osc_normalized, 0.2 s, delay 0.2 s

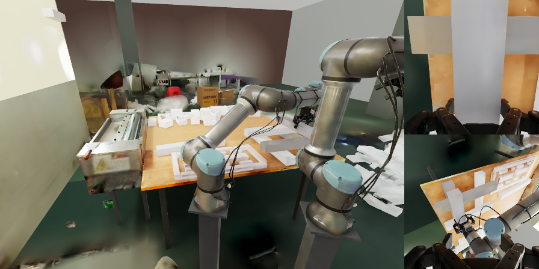R 393 -494 432, 50 61 -61, -35 79 51, 88. L 708 -279 129, 16 8 -98, -44 90 0, 80. Camera -648 123 597, 90 21 -39, 22 -98 -1

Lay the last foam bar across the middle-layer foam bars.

[0.000, 0.000, 0.000, 0.000, 0.000, 0.000, -1.00, -0.001, 0.000, 0.077, 0.000, 0.000, 0.000, -1.00]
